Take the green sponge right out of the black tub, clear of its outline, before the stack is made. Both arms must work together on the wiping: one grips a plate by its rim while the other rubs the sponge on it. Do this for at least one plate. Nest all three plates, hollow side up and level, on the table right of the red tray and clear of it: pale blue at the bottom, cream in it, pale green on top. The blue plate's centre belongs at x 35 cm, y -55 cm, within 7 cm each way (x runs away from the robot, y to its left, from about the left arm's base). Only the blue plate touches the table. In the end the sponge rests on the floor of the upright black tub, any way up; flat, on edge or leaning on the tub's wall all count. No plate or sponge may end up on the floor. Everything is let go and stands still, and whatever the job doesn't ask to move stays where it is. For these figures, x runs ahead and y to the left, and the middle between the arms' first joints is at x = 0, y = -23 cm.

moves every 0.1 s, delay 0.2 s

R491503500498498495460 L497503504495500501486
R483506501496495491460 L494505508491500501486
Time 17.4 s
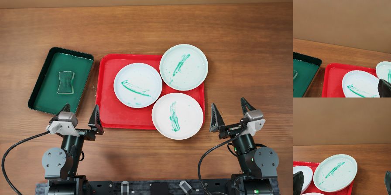C571 R561675308478503598597511521093 L454675305512506599597480489094

R467511502492491481460 L489506515483501503493
R458509503491489473473 L486496519481502505500
R450503505492486467485 L483491526478504506500
R450500508494487464500 L482495530475505507500
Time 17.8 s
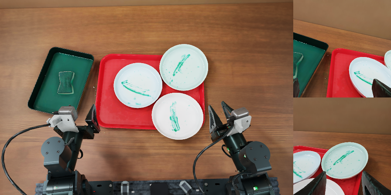C571 R549683307465521591593502536029 L449684309510530595597478497080

R449501510495486462500 L480498533473506508500
R447501511495486463500 L478498535473506509500
R446502512494485464500 L475496537474506510500
R443502512494484465500 L472498539473504510500
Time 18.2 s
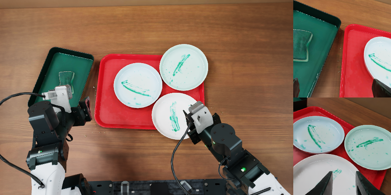C571 R529689307460551576577474558027 L444690317512568573598480503080

R440501512494482467500 L468498540474503511500
R437501512494481468500 L466501541473503512500
R437504512493480469500 L467503539474503512500
R437506512492480470500 L467504539475503511500
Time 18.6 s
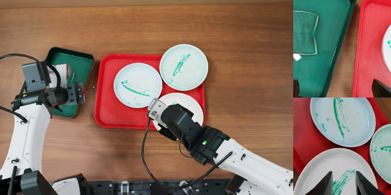C571 R511696308474578557547459578027 L437694327511592538599486505080

R452512511493482474500 L471502534480503510500
R465517511495483478500 L475501531485503509500
R482516509497487484500 L480499524489502508500
R488512509499489489500 L484499522492502507500
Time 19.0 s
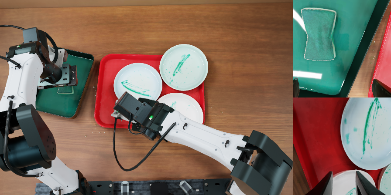C571 R495702310494591540516461591027 L429698336506600508600494507080

R491503507501492494500 L489498516496502505500
R492498506502495497500 L493497513500502504500
R493495505503497499500 L496495509502502503500
R493495505503498500500 L497495509502502503500
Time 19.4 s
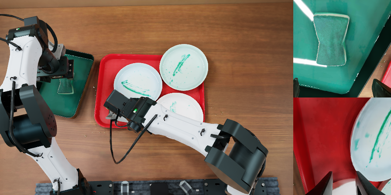C571 R494707311500593537505463593027 L426699339503600498600498507080

R494495505 L498495508502502503500
R493495504 L498495509502502502500
R494496503 L499497507502502502500
R496498502 L500499504
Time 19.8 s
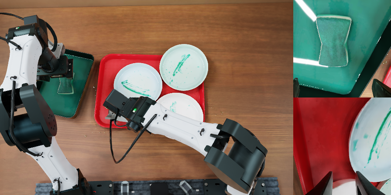C571 R493706312499593538504462592027 L426698340501600500600499506080

R498500501
R499500501
hold
hold
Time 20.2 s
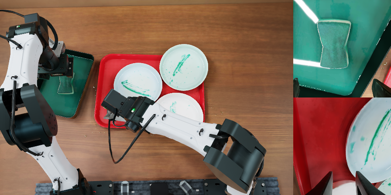C571 R492706312499592539503461592027 L426698341500600500600500505080

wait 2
R499507505499501499500 L498510503503500500500
R499514509 L497520507506500501500
R500524513498502497500 L497539503
R503530513498502496500 L499551494
R504527514498502497500 L500551491494499498500
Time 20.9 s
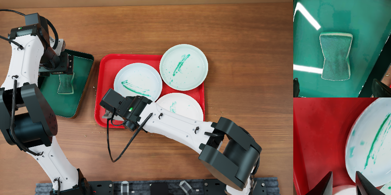C571 R490709314500592539502461592027 L425703346498600508600502504080

R507522513499502498500 L501548487491499497500
R506515512 L500537488492499498500
R506513511499502499500 L500528490494499498500
R507510507 L500518491496499498500
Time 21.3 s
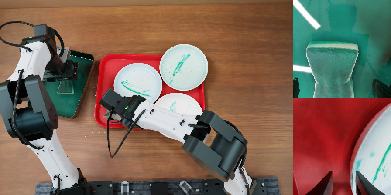C571 R490717317502593538502462593027 L425717345499600504600501504080

R507507506 L500512492497499499500
R505502505 L499508492
R505500505 L499507492
R505500505 L499507492
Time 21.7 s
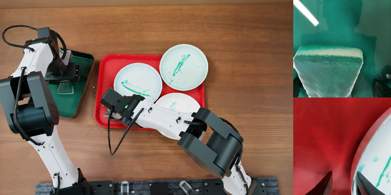C571 R490720317504593537502463593027 L425719345499600502600501504080

R505500505 L500507492
R504500504 L500505493
R502501502 L500503495
L500502498
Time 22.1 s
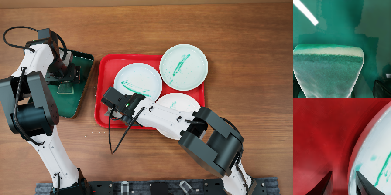C571 R491720319504593537503463593027 L425721344500600500600500504080

hold
hold
hold
hold
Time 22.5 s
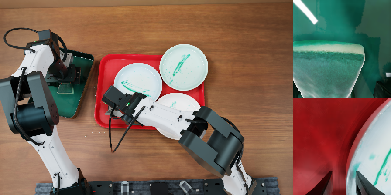C571 R492720319504593537503463593027 L425721343500600500600500504080

R500500499500500500473 L500500500500500499460
R500500499500500500473 L500500500500500499460
R500501499500500500492 L500500500500500500460
L500500500500500500460
L500500500500500500460
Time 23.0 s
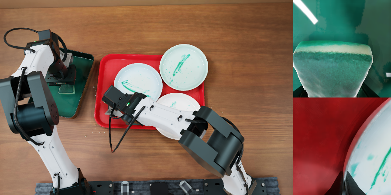C571 R491720319504593537503463593004 L425721343500600500600500504045

L500500500500500500460
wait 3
R500492499500500501497 L500490500
R500483499501500502497 L500479500
R500468499503500505497 L499456502
R500453500504500507497 L498433506
